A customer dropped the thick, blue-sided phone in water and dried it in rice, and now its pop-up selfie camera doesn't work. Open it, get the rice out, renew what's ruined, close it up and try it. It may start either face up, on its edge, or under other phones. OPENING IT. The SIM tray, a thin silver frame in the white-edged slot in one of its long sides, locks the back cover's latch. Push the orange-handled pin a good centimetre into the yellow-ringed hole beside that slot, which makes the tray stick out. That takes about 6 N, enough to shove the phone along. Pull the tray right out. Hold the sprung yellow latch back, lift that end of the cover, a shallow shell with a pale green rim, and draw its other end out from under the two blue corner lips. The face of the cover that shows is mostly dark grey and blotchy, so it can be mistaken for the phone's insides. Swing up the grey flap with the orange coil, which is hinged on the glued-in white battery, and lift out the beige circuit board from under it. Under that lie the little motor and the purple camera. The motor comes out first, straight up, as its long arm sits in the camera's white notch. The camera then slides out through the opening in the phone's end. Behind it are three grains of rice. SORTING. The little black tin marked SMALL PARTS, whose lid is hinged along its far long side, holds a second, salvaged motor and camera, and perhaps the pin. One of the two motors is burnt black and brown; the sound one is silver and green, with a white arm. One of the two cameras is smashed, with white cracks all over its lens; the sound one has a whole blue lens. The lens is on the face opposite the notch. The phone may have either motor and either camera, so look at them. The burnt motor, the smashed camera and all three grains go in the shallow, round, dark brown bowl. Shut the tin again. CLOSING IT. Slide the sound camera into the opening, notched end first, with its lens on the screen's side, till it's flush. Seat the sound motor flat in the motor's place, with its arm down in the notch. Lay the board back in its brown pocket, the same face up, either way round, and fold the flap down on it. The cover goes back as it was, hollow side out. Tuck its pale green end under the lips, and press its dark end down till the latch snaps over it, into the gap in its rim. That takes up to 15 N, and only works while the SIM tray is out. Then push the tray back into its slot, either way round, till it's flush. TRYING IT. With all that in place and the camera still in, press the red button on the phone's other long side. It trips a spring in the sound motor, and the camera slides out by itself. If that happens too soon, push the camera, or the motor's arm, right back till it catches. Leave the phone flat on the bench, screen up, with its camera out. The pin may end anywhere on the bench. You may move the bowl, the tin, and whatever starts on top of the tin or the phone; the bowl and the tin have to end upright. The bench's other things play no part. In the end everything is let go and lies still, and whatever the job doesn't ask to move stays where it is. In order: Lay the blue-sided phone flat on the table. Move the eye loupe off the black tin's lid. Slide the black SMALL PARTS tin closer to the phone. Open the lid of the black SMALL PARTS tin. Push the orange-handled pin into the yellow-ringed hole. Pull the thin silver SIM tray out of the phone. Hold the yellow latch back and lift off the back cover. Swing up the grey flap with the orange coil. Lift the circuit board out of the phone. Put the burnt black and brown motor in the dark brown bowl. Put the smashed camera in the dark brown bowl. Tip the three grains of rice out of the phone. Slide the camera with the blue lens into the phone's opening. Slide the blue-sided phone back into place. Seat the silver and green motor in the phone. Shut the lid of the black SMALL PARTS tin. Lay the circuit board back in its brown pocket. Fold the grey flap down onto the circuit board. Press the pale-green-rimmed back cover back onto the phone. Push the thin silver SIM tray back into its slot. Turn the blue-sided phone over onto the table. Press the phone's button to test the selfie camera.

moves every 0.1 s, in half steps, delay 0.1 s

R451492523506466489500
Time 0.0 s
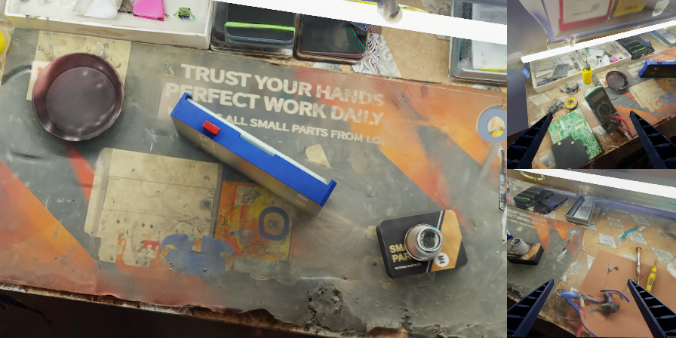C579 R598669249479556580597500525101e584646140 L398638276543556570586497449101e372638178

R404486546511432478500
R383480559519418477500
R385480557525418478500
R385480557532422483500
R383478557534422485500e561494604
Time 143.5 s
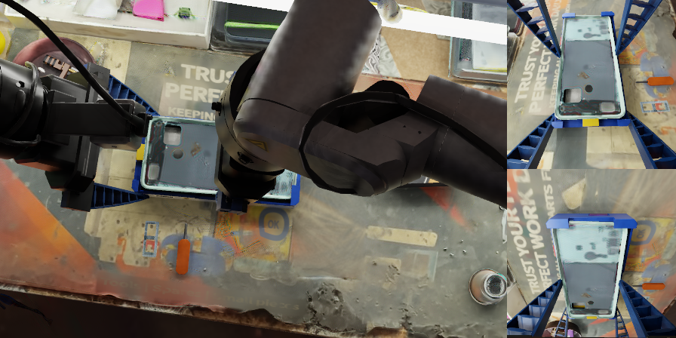C579 R489692290479598502491500400076e562613257 L469696291567574493491499400088e382620251

hold
hold
hold
L498502500500500500514
hold
L498500500498500500510
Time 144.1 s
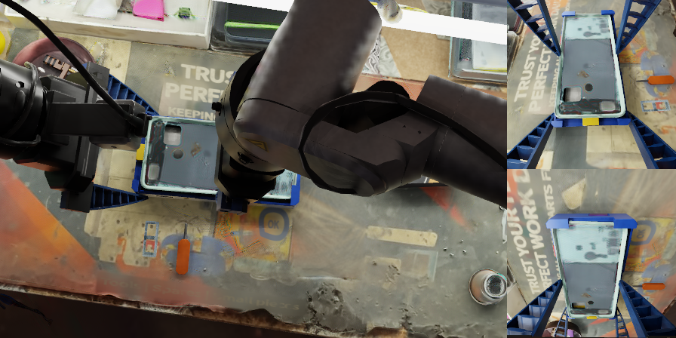C579 R489692290479598502491500400076e562612257 L469696291567574493491499400095e382620251

L502496502
L504478499
L502462500
L502454502
L502456502
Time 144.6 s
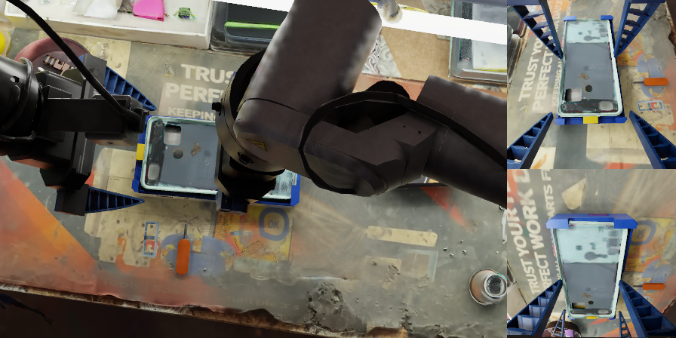C579 R489692290479598502491500400076e562612257 L469692291566574493491498400100e382618251

L500460500503500506479
L496464501504500512479
L498472500504500514465
L500480500502500514475
L504494497500502514464
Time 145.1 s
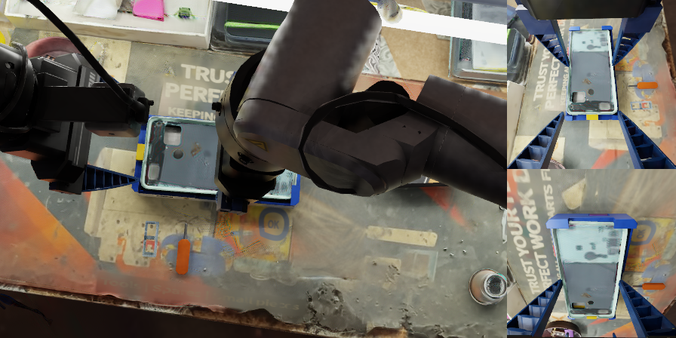C579 R489692290479598502491500400076e562612257 L468684292560580495492499400064e383613250

L508502497500502514476
L512516496500500514465
L514526496502500514476
L510518497501502508487
L506504497e503510506
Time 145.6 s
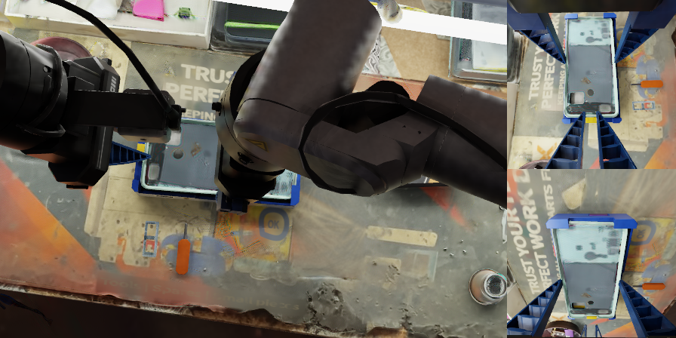C579 R489692290479598502491500400076e562612257 L470687291550586496493499400013e387612254

Le498510502
hold
hold
hold
R500500498 L500510500
L500518502
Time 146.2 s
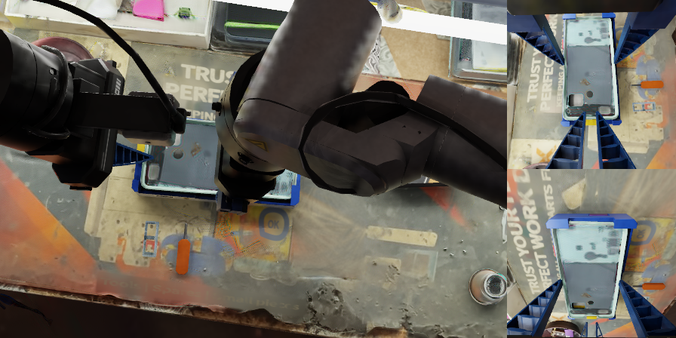C579 R489692290479598502491500400076e562612257 L471688291550587495492499400013e387613255

R500502498499500496490 L500524502
L500524500
R500504500499500494490 L502524500
R500504500499502492490 L502524500
L500516498
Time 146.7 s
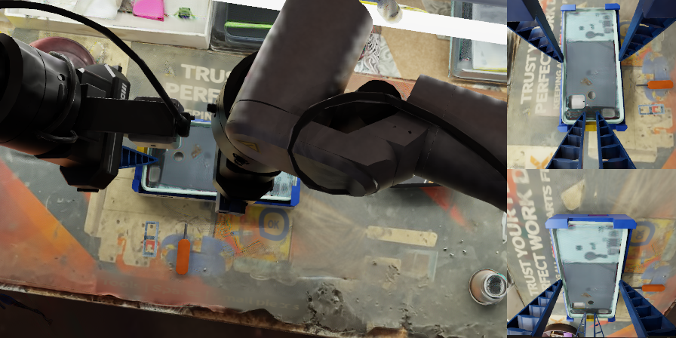C579 R489692290482598501491500400076e561612257 L471692292550586496492500400013e387615256

L495514497
L493506497
L491498495
L492500497
Re498490498 L493502497
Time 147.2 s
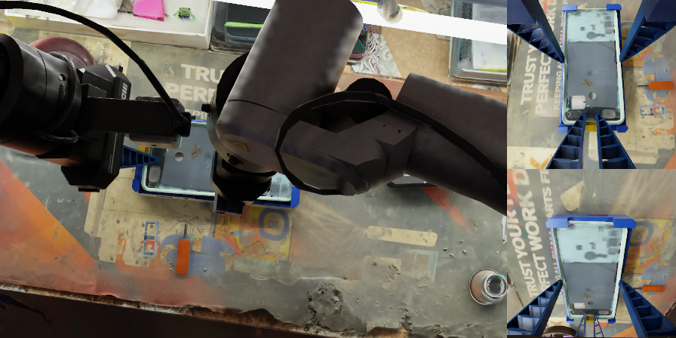C579 R489692290483599501491500400076e559612257 L471692291550586496492499400013e387615256

Re498490498
hold
hold
hold
R500500500500500500514 L495476491507512505500
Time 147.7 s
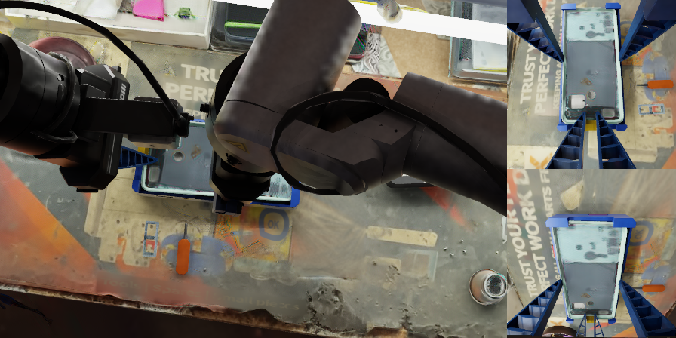C579 R489693290483599501491500400076e559611257 L471692291550586496492499400013e387614256

R500500500500500500509 L493452483516524510500
R500500500500500500521 L499454468533554518507
R498496500500498502515 L505470453546578526507
R506504499501500522510 L508484444545588530509
R516512498504502540500 L510492442539592531505e530498526
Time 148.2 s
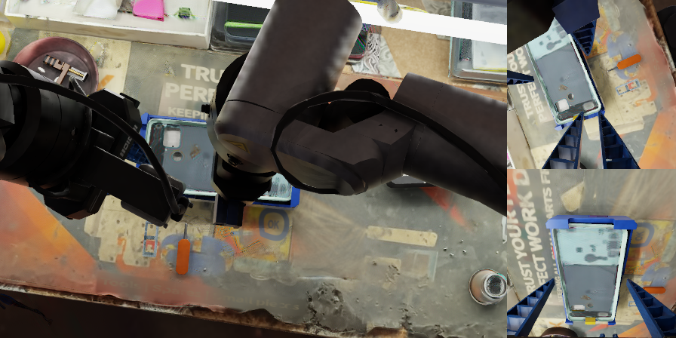C579 R489693290481598502491500400099e561612256 L469686283533594499449517416019e389609256

R529522494503502546500 L510504442531594532505e542506536
R527520492501502546500 L510514440527594532500
R519516493498502527500 L508524442521594533500
R509514495497502508500 L506534441515596536500
R495502497500500502475 L505522465507556523500
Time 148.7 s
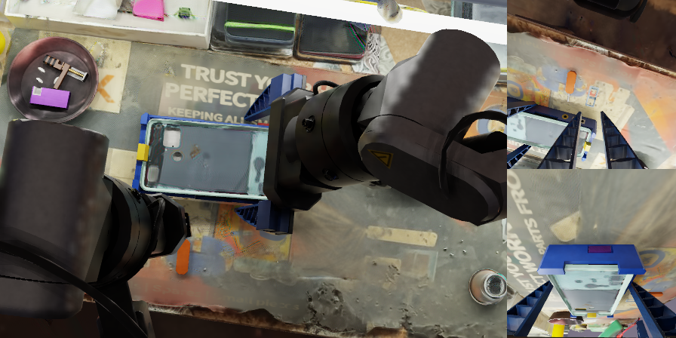C579 R494697290452588504490499400100e581621249 L469690268505600507401506489025e401609264

R498500498500500500475 L504506487501516506500
R498498498500500500485
R498498500500500500488
R500498500500498500488 L504498501
R500498498500498500488 L504498501
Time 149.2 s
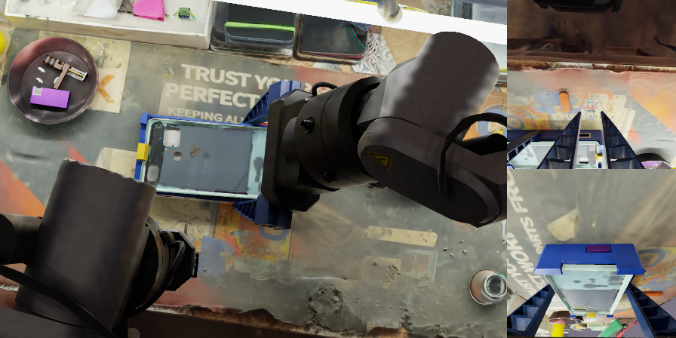C579 R494697289451587504490499400088e581621248 L469692265499600509400499505025e407609267

R498500498
hold
Le505478495
Le505478495
hold
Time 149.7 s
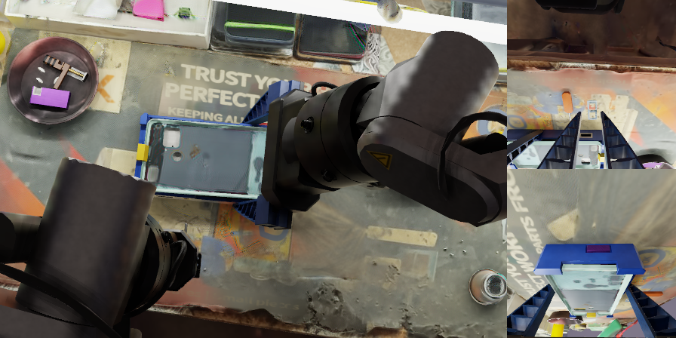C579 R494697289451587503490499400088e581621249 L469692265500600508400500505025e407608267

hold
hold
hold
L502520498
L502540498
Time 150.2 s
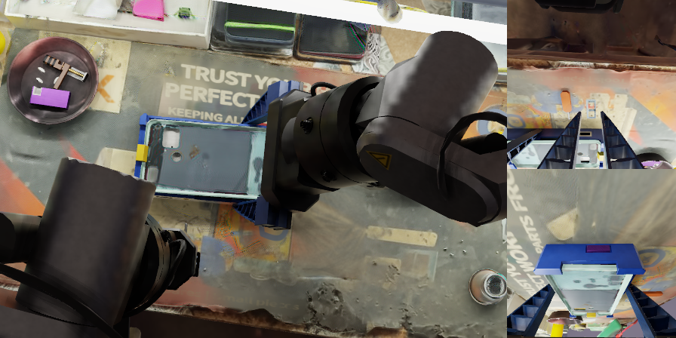C579 R493697289451587503491499400088e581621249 L469692266500600509400500505025e408607267

L497538494
L497524494e510490501
L499514496e512478498
L498506498
L500502498500500502482
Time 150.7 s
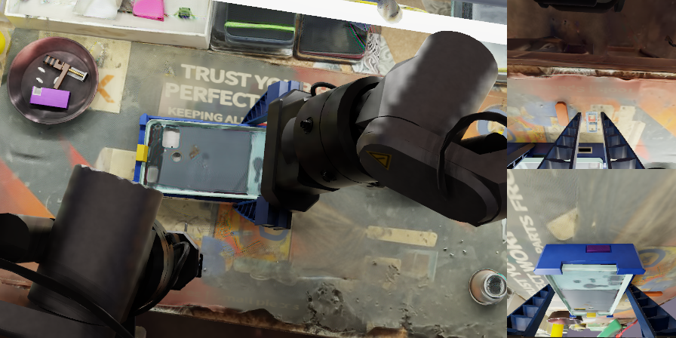C579 R493697289451587503491499400088e581621249 L469698266500600509400500505025e409607268

L500502498500500500482
L500502498500500500490
L498502498500500500494
L498502498500500500494
L498502498500500500494
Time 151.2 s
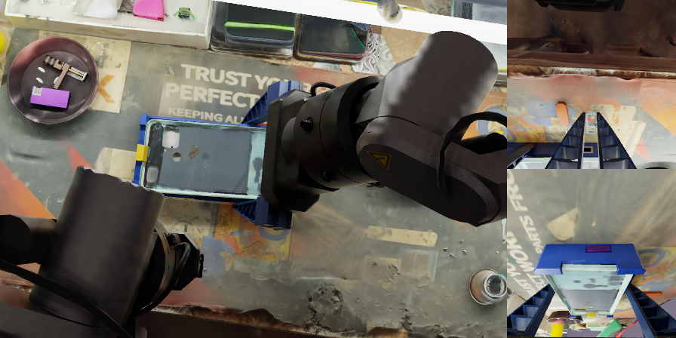C579 R493697289451587503491499400088e581621249 L470698266500600509400500505014e410607268

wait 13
L498492498
L498482498
L512482510500504500490
L525488521502506500490
L520494525e518484501
L507498523e510482497
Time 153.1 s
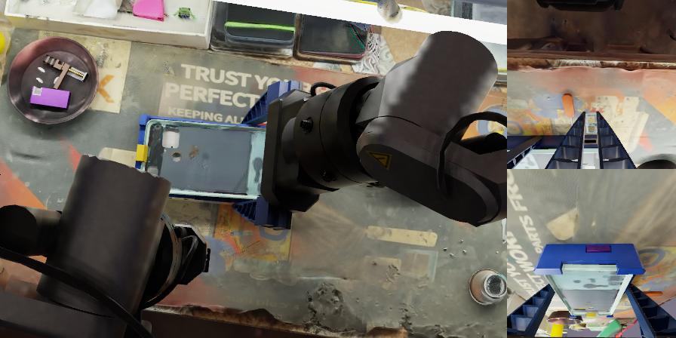C579 R493697289451587503491499400088e581621249 L471696267500600509400500507014e411606268

L500498516
L501498506
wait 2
L501500504
L501500508
L502500512
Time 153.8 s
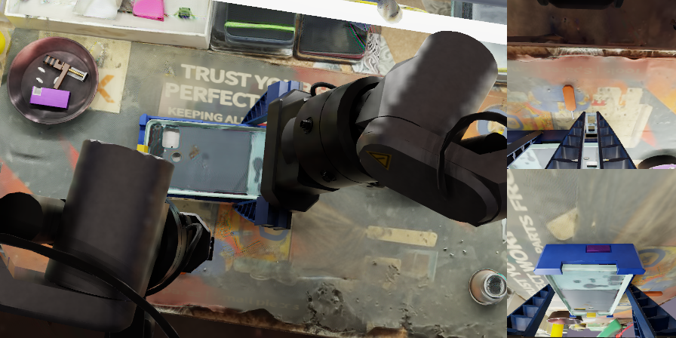C579 R493697289451587503491499400088e581621249 L472696270500600509400499508014e412603267

L502500512
L500500514
L500500516e504490497
L500500512e504490497
L501498506
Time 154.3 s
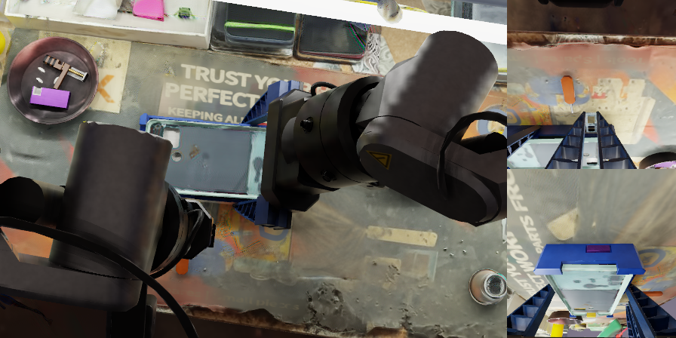C579 R494697289451587503491499400088e581621249 L473696273500600509400500508014e412603267

hold
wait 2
L502500512
L501500522
L502500526
L501500524
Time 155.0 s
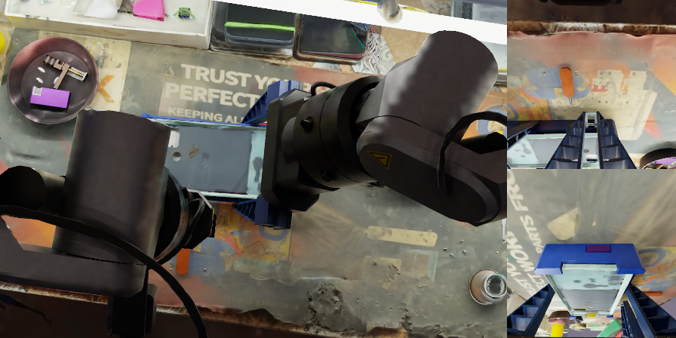C579 R493697289451587503491499400088e581621249 L473696276500600509400500508014e412603267

L500500516
L501500510
L501500504498498500514
L500500502498500500510
L498502484514500500507
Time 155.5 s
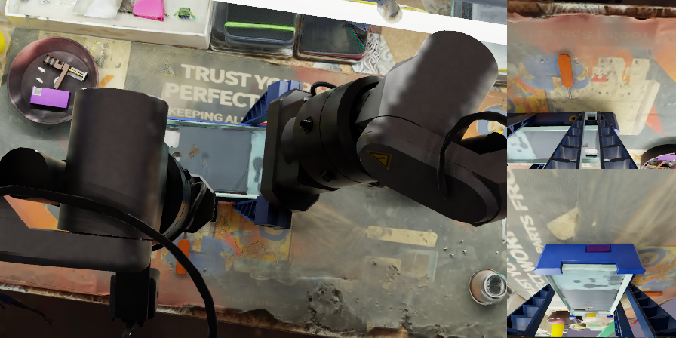C579 R493697289451587503491499400088e581621249 L473696279500600509400500507019e413603267

L497506464528500498500e509480495
L497506468518504499485
L498502488504504499485
L501500508500500500492
L500500514
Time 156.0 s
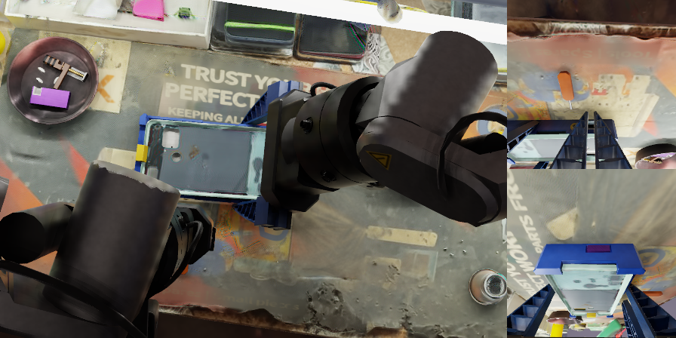C579 R493697289451587503491499400088e581621249 L473696275501598521400500507007e414601267

L501502518
L501502518
L500502516
L500502514
L499502510
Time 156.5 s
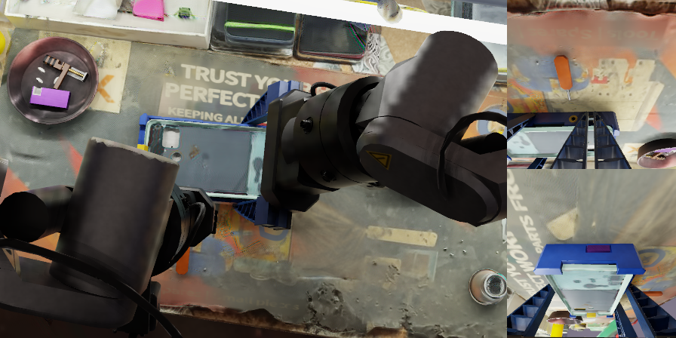C579 R493697289451587503491499400088e581621249 L473696279501598521400499507006e414601267

L499502506
L498502502
L498502500
hold
hold
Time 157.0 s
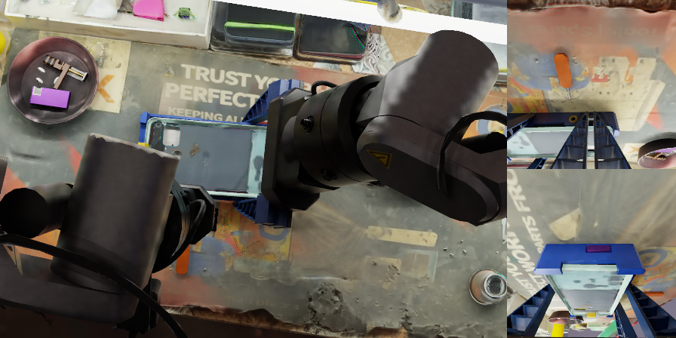C579 R494697290451587504490499400088e581621248 L473696280501598521400499507006e414601267

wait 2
R500476498 L499498492
R500450498 L497494482
R498432500487520522490 L495470482
R496430503472542544490 L494448485
R507442507461550550490 L507434503501494478513
